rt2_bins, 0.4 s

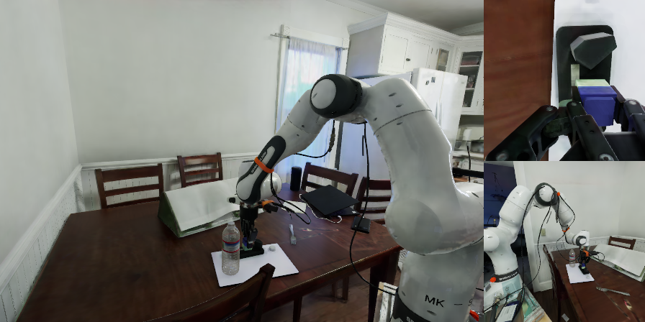R 554 -185 55, -3 2 -100, -81 58 3, 32. Camera 89 553 589, 55 -81 -21, -82 -57 2

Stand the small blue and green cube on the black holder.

0 128 128 124 128 128 128 254
